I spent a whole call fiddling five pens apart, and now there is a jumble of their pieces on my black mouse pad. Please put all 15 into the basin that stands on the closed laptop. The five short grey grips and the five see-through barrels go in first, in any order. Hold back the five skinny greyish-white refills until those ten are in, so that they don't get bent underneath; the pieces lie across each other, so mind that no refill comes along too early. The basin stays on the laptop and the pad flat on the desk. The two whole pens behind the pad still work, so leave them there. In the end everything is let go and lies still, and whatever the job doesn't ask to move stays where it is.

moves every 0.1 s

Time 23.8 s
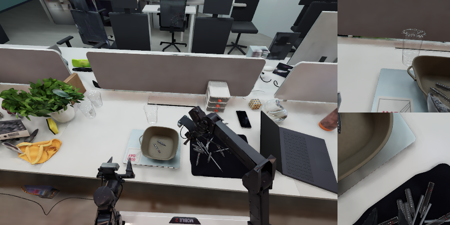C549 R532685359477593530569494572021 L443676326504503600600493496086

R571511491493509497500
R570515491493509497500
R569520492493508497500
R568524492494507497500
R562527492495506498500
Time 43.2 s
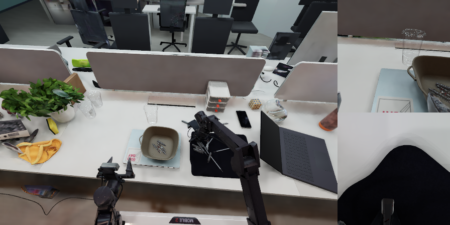C549 R545717373489598519584499554009 L443676326504503600600493496086

R500500500500500500492
R500492500500500500492
R500484499500500500492
R497465498
R493450497
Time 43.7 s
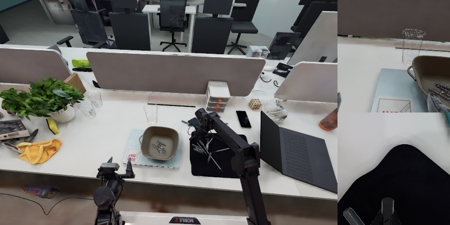C549 R545708374489597520584498554009 L443676326504503600600493496086

R490455495
R491471492
R497491493497501498492
R500500496497501498492
R501503499
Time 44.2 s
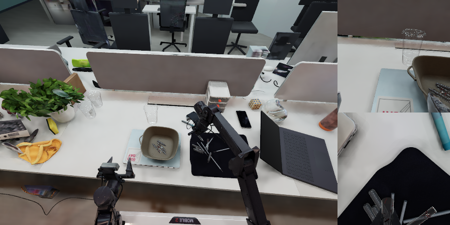C549 R542697372489598519583499555009 L443676326504503600600493496086

R501503499
hold
hold
hold
hold
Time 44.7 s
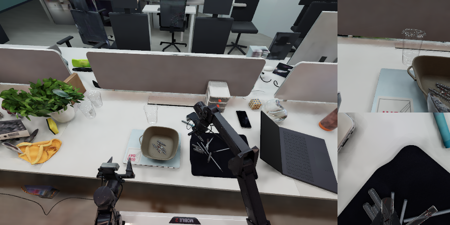C549 R542697372490598518584498555009 L443676326504503600600493496086

R493492499501500501492
R486484497
R467470490505496504492
R454462482507494506492
R438462479510492508492
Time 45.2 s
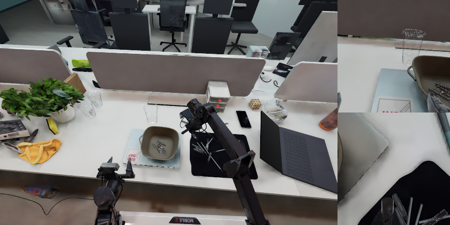C549 R528685370483595527581498559009 L443676326504503600600493496086

R431466479512491510492
R430490479509491508492
R430503483507492507492
R441528488504494503492
R454550489499495499492
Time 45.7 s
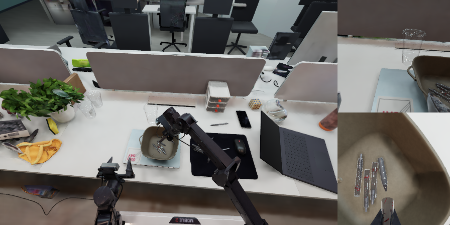C549 R496688360470590532571498570009 L443676326504503600600493496086

R472552497499498499492
R483544501500499500492
R490525505
R492510505503500503492
R495501503502500502492
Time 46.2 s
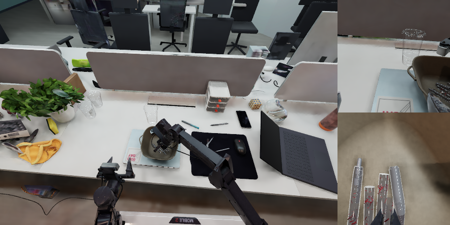C549 R490706359472592529570499571009 L443676326504503600600493496086

R497496502
R497494501
R498497500
R499497500
R499497500
R499497501
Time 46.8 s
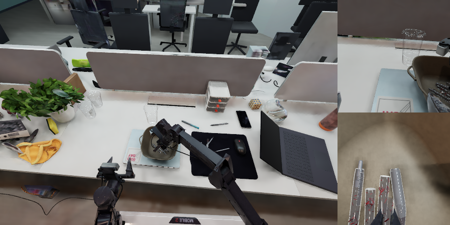C549 R490706360472591530570499571009 L443676326504503600600493496086

R499496501
R499497501
hold
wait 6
R500499500500500500514
R500499500500500500513
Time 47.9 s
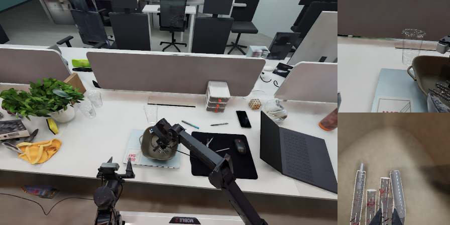C549 R489705360471591531570498571016 L443676326504503600600493496086

R504490498500500500510
R507482497
R525464494499505500500
R542453491498509499500
R561461488496522499500
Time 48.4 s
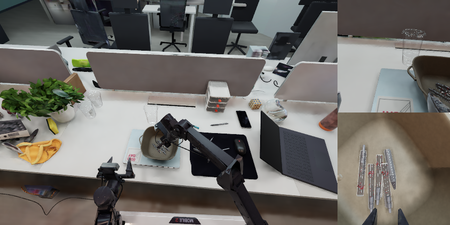C549 R500690356473591532576499565021 L443676326504503600600493496086

R573478485493533499500
R578499485491542498500
R574508485491546499500
R573518486491547499500
R573523486491548499500
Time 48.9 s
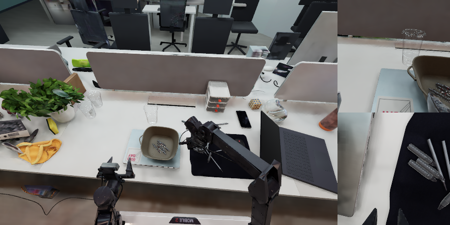C549 R535690347497596528600501504021 L443676326504503600600493496086

R569529487493543499500
R564532488494537499500
R544527493497524500500
R528520497499514500500
R511510499500506500500
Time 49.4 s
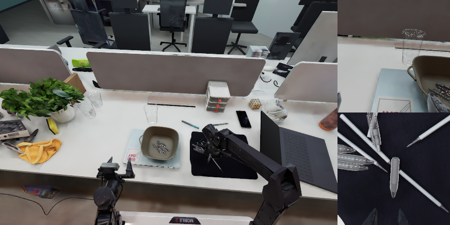C549 R557701341509598520593499462021 L443676326504503600600493496086

R505504500
R502502500
R502503500
R502503500
R502503500
R502502500
R502502500
R501502500
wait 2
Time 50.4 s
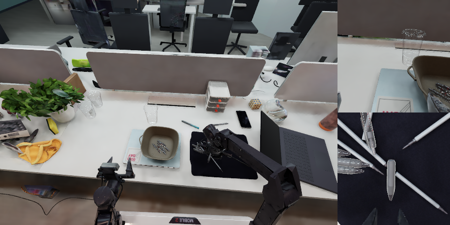C549 R558701342509598520592499461021 L443676326504503600600493496086

hold
hold
R500509499
R500517500
R499525501
R498527503
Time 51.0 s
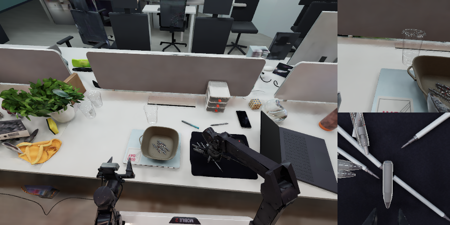C549 R558709341510598518592498461021 L443676326504503600600493496086

R498524503
R498519504
R499513503
R499508503
R500503502
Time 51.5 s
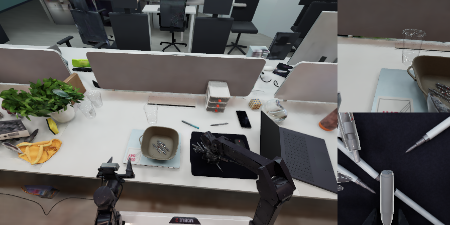C549 R558716341510598519592499461021 L443676326504503600600493496086

R500501502
hold
hold
hold
R500500501500501500479
R500501501500501500479
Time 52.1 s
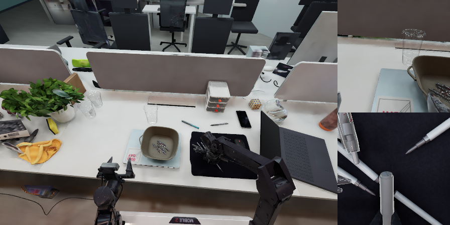C549 R558716341510598519592499460010 L443676326504503600600493496086

R499500501500501500491
R500500500500500500491
R500492500500500500491
R499484500
R496465500
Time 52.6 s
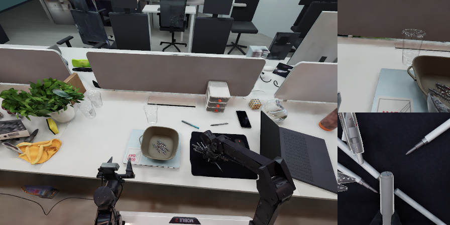C549 R558713342510598519592498460010 L443676326504503600600493496086

R493450499
R491455498
R493468496
R497486495
R499495497
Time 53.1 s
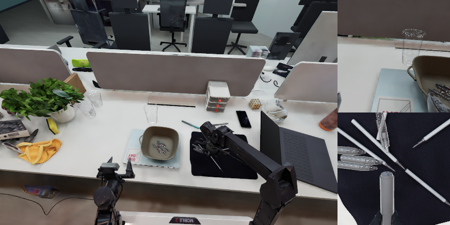C549 R554697343509598520592499460010 L443676326504503600600493496086

R501500498
hold
hold
R492494500500497500491
R485489501501495500491
R466480504502484501491
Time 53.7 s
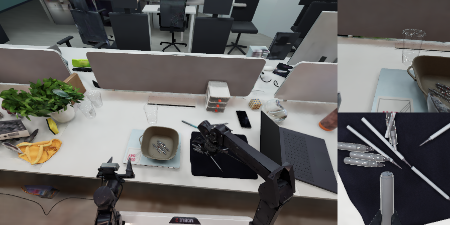C549 R550694344508597521593500464010 L443676326504503600600493496086

R452473507503475500491
R439474508504464500491
R436478506504459500491
R435487506504456500491
R435492507504455500491
